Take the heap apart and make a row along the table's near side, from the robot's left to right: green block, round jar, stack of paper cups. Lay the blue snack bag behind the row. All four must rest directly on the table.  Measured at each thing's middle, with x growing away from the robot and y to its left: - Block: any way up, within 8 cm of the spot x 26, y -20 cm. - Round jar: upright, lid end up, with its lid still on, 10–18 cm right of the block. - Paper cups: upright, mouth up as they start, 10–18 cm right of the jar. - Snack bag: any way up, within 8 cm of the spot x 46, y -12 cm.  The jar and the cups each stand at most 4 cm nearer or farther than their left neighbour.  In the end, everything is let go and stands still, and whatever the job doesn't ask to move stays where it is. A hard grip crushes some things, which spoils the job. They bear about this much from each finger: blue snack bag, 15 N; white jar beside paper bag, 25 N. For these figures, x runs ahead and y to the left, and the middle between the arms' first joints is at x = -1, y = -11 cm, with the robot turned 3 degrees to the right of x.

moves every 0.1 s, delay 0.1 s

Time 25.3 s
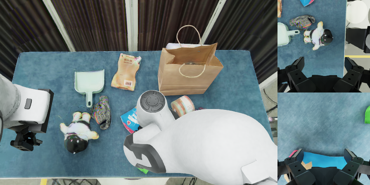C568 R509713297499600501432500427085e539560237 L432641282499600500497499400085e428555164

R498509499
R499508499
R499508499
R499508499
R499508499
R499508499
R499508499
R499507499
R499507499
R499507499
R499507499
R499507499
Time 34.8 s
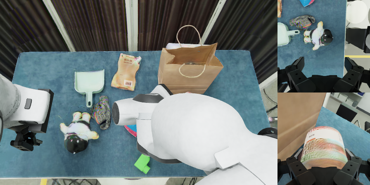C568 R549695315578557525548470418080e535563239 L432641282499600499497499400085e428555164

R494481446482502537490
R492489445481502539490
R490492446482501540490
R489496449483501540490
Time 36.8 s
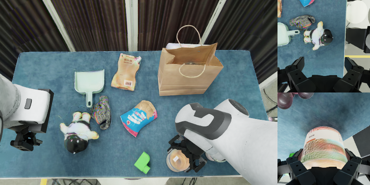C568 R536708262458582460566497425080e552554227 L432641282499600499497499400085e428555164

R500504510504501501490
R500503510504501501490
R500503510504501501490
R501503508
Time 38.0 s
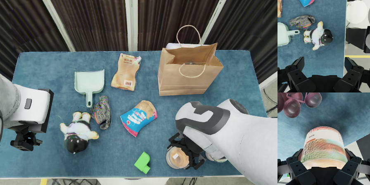C568 R536709264457583464565501424080e551554229 L432641282499600499497499400085e428555164

R504496503499500500505
R509492507
R514483511
R519475513
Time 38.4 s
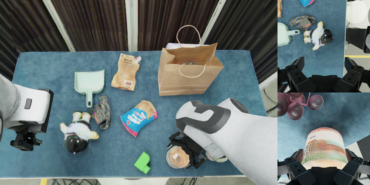C568 R537709266457583464565501424085e552554229 L432641282499600499497499400085e428555164

R521457513
R522441513
R520428512
R519421511
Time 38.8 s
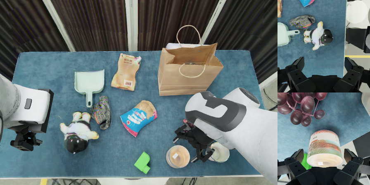C568 R543700271457582463566501425085e555553225 L432641282499600499497499400085e428555164

R514439505
R509460498
R505480492
R503492489497500498500
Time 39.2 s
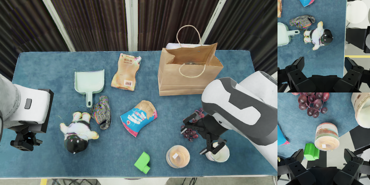C568 R546684276455582465565504424085e558549213 L432641282499600499497499400085e428555164

R503496488497500497500
R503496488497500497500
R502496491498500498500
R500495494
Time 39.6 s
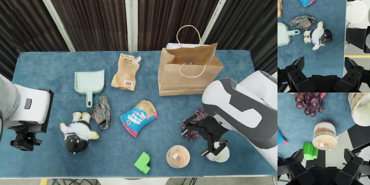C568 R547684274457582463566501425085e558549212 L432641282499600499497499400085e428555164

R499495497
R499496499
R499498499
hold
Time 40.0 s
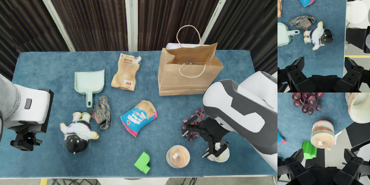C568 R547683273457583463565500424085e559549210 L432641282499600499497499400085e428555164

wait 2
R500502501
R500502502
R500502502
R500502502
R501502502
R501502502
R501502502
R501502502
R501502502
R501501502
R501501502
R501501502
R500500502
hold
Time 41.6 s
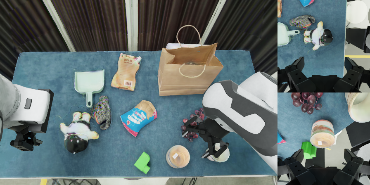C568 R547683273457583463565500424085e559549210 L432641282499600499497499400085e428555164

hold
hold
hold
hold
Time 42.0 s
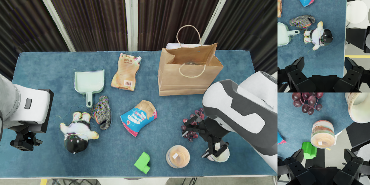C568 R547683273457583463565500424085e559549210 L432641282499600499497499400085e428555164

done
